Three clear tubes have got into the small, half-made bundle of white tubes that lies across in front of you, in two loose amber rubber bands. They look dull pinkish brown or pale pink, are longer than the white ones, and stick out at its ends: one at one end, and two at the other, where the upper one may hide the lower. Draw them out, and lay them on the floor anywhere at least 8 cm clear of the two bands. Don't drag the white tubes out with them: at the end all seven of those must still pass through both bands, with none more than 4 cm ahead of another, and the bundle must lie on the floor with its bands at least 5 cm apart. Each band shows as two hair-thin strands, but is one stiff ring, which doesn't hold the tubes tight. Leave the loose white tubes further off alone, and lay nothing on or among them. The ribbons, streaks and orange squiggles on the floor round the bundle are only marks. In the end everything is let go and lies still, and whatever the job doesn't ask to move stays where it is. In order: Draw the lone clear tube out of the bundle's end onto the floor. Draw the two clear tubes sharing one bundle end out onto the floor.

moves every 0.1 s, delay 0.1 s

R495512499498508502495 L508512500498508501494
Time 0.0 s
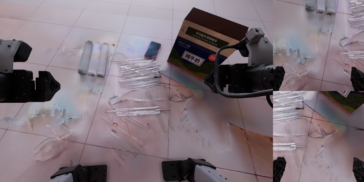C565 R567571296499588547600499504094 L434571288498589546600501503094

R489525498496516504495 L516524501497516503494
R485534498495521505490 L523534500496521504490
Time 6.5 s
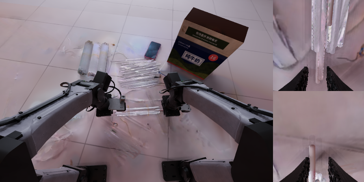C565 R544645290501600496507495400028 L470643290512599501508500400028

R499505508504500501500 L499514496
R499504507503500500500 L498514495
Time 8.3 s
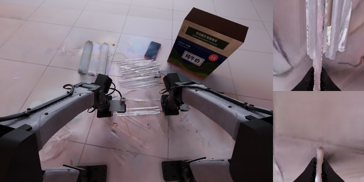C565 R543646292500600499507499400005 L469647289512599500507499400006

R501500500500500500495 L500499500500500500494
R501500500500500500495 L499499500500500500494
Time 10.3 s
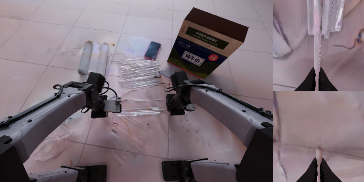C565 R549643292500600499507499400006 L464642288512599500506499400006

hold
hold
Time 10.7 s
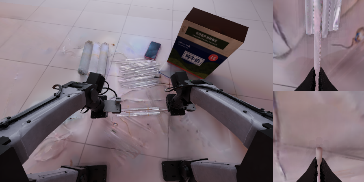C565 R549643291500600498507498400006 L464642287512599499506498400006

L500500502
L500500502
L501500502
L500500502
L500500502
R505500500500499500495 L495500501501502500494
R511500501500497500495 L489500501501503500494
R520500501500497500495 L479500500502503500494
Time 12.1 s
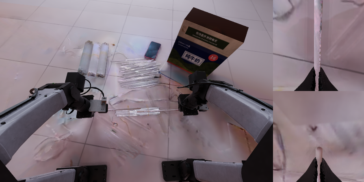C565 R567643291500600498506499400006 L446641288512599503507502400006

R535500507501495500495 L464503492501505500494
R536500510502495500495 L464502492502505500494
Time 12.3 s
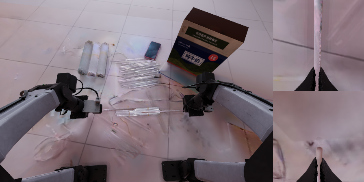C565 R572642291500600499506499400006 L440641287512599504507503400006

R537501511501495500495 L465502493502504500494
R539501509501495501495 L466501494505503501494
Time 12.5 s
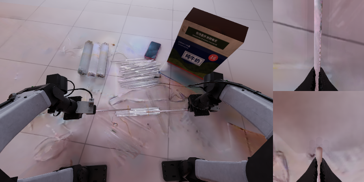C565 R579642292500600500506500400006 L433641286512599505507505400006

R541500510502495501495 L466499496509502501494
R528500508502495501495 L477499499509502501494
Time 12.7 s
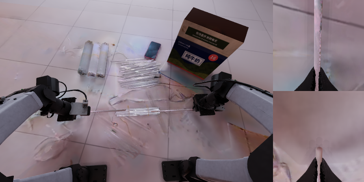C565 R586641292501600501506501400005 L427641285512599508508507401006

R527502508502495501495 L477500501512500502494
R530504508502495502495 L475501503515497502494
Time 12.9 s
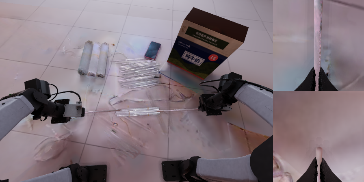C565 R590641292501600502507502400006 L423641284511599513508512401006

R526504510502496502495 L479502503513497502494
R529506510503498502495 L474502505515495503494
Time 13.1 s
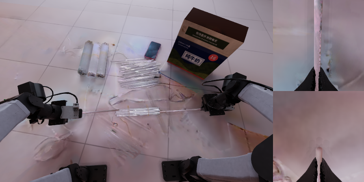C565 R597641292501600502507502400006 L419641283510598519513517402006

R527509511504497503495 L472501508518494503494
R526512513505498503495 L471503507521492503494
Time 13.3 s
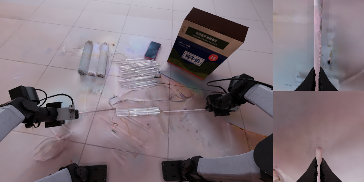C565 R600642292501600503508502400006 L416641283509596525515524404006

R524514513506499503495 L470503508522490505494
R514512516507499502495 L477502512523491506494
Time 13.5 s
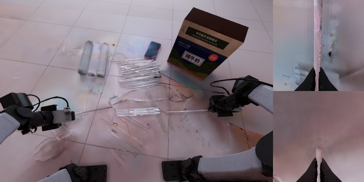C565 R605643291500600502506502400006 L411643282506594534522532408006

R508509519508499501495 L480500514523492507494
R505505520508499501523 L485498515521494507494
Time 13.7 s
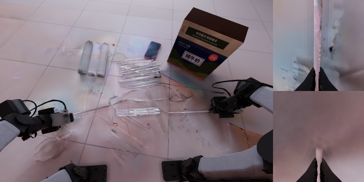C565 R606644291500600503506503400006 L409644281503591542525539412006

R504504518507499501523 L488495515519495507494
R503498516506499501533 L492493511515497506522
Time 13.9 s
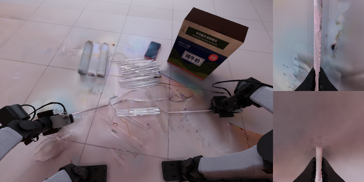C565 R606644292499600504506504400027 L408645282500588548526546415006

R503491515505499501517 L494492506511497504522
R503477515505499501525 L496488502507498503533
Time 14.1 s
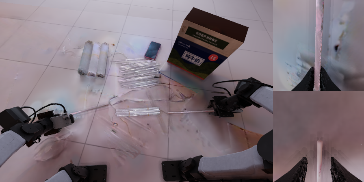C565 R606644292500600504506504400043 L407644282498585552526551418026

R503463513505499501517 L498484498505498502518
R501460511504499501508 L501486496504499501509
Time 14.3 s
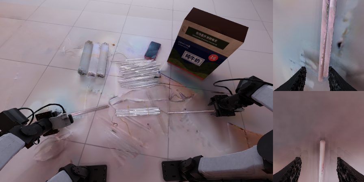C565 R607641294500600505506505400059 L406642282495583555525554420043

R498450508504499501516 L503474495496499498517
R496444506503499502516 L505462494489500495517
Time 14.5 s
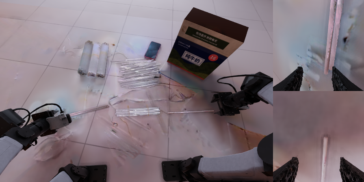C565 R608634294501600506506506400066 L407639281495583555526555420051

R495452504503499503519 L502455499486500495525
R495464503502499503511 L500459499485500496517
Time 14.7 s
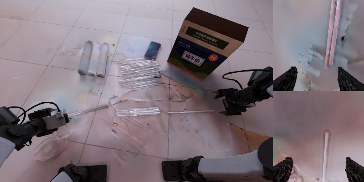C565 R608626296502600508507508401080 L405629283497585553526552418067

R493478501501499504506 L506477494483499495509
R494485502501499503500 L508490489482498494500
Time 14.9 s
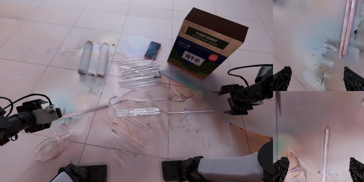C565 R608622295501600507506507400085 L405622284498587549525548416075

R496486505502499502500 L506496490483497494500
R498488507503499502500 L503496493485497495510
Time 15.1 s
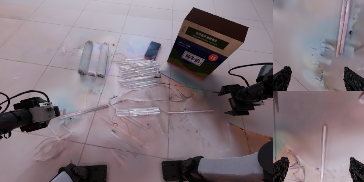C565 R607621294500600505506505400085 L406620283501590543526541413075

R499490508504499501500 L501496496487497496510
R499492509504499501500 L500497498489497497506
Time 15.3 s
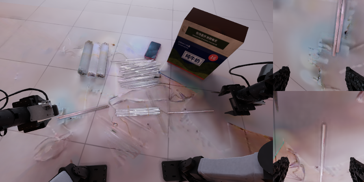C565 R607621294499600505506505400085 L406619283502592539527537411084

R499493508504499501500 L500498498489497498500
R499493509505499501500 L499497498490497498500
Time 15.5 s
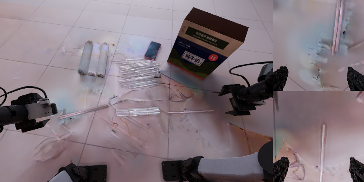C565 R607621294499600505506505400085 L406617283504593536527533410085

R499493509505499501500 L498496500490497498500
R500494509504500500500 L498499499492497499500
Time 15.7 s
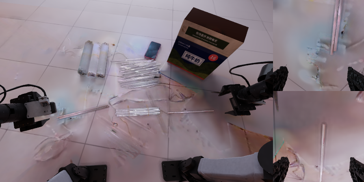C565 R607620294499600506507506400085 L406616283505594533528530409085

R500495507503500500500 L499502499493497500500
R500497504 L500505497494497500500
